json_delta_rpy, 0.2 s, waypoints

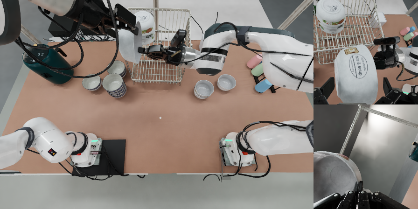R 345 89 535, 3 97 22, 41 19 -89, 4. L 301 119 648, 37 -45 -81, -31 -88 35, 89. Camera -55 18 936, 36 1 -93, -1 -100 -2

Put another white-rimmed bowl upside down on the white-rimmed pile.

{"right": {"position": {"x": 0.0, "y": 0.0, "z": -0.1}, "rotation": {"roll": 0.1, "pitch": 0.0, "yaw": 0.0}, "grip": 0.00}, "left": {"position": {"x": -2.9, "y": 3.5, "z": -0.2}, "rotation": {"roll": -0.2, "pitch": -0.2, "yaw": 0.0}}}
